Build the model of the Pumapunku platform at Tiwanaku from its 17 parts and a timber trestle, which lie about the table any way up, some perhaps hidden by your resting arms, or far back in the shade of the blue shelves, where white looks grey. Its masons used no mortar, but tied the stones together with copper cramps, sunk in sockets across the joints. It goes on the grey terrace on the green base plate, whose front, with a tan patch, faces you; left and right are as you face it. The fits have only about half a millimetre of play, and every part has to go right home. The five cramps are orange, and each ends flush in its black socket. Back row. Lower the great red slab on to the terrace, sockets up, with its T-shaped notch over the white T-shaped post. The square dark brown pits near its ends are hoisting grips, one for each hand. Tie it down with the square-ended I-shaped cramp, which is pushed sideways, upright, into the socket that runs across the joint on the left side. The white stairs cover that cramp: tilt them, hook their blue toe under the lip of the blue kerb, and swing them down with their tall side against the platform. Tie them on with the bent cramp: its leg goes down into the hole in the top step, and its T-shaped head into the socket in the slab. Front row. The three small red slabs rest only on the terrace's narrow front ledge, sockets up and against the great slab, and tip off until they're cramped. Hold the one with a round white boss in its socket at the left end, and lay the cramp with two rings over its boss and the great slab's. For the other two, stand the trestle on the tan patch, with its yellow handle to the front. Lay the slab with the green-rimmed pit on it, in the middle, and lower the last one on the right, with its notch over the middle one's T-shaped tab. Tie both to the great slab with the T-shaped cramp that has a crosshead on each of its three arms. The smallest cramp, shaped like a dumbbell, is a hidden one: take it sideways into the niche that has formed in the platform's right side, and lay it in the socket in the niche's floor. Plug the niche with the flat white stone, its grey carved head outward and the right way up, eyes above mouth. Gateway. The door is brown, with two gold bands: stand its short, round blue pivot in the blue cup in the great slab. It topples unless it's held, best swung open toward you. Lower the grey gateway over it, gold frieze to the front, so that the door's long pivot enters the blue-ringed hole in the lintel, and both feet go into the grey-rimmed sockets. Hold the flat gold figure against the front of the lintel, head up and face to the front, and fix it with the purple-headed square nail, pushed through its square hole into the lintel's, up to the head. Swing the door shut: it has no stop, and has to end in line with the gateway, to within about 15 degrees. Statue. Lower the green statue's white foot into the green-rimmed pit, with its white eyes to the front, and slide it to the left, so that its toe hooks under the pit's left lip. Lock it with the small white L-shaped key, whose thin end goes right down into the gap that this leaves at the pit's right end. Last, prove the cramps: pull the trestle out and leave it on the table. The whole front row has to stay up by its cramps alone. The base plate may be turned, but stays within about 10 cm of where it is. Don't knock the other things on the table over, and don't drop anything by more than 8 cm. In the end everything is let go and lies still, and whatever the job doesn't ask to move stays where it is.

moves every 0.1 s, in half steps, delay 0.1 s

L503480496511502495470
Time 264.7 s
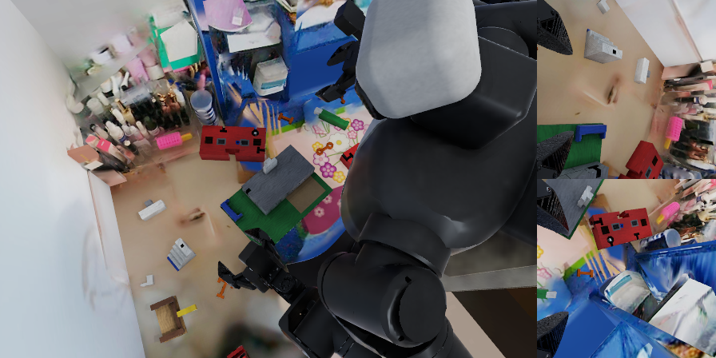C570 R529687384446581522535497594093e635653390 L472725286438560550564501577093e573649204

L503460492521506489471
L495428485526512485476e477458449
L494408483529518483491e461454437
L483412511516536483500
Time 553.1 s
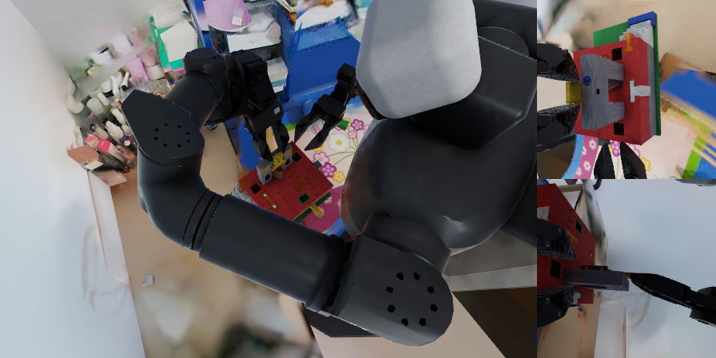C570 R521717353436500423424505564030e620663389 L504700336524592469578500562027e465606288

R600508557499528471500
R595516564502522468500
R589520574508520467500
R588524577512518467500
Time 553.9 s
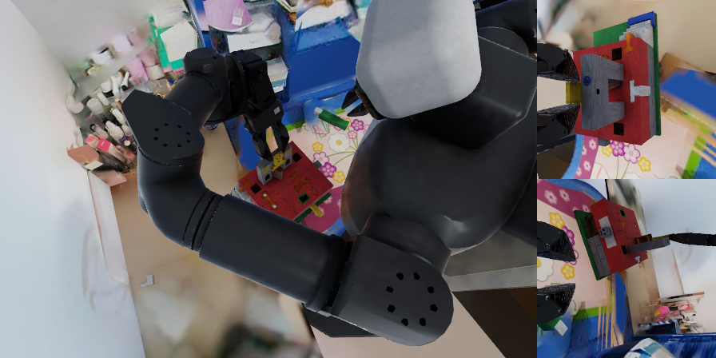C570 R556723385420539455460521589027e634625408 L504700336524592469578500562027e465606288

R605522561507528465500
R609520561506528463500
R609518561509526464500
R607518561510524466500
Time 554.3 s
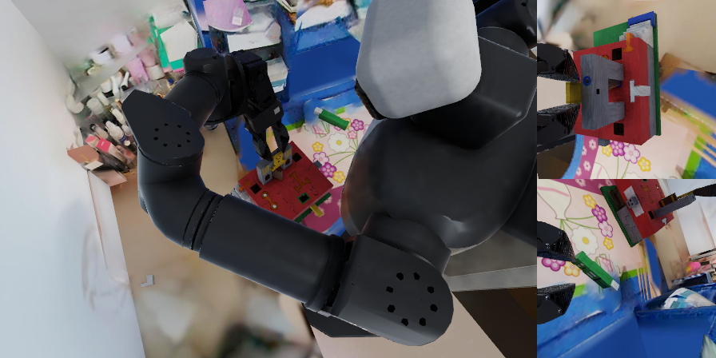C570 R576726402424560476486521597027e623614417 L504700336524592469578500562027e465606288

R607518565511524468500
R604516569513524469500
R604516569514526470500e481492507
R603516567512528471500
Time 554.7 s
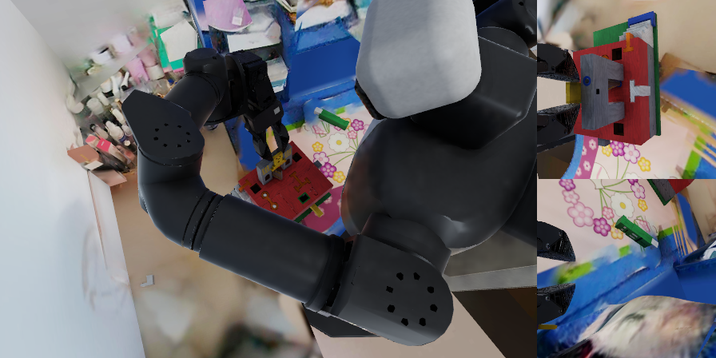C570 R597730417436577496509512599027e617610419 L504700336524592469578500562027e465606288

R595522555512526474500
R583526550512524479500
R538530530505516488500
R501536511501506497500
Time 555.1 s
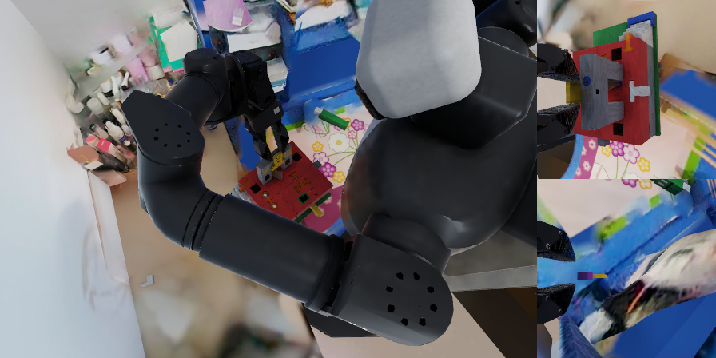C570 R614735429451586513527501596027e617610420 L503700337524592469578500562027e465606288

R483520506
R489504505
hold
hold
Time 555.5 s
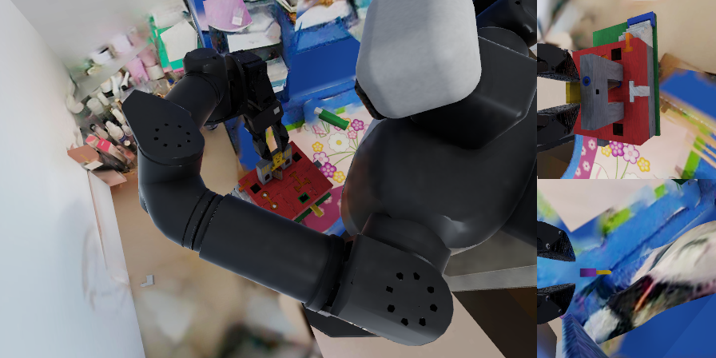C570 R613738430452587514529500596027e619611419 L503700337524592469578500562027e465606288

R487518505
R477536507
R470538511
R470536511
R476528510
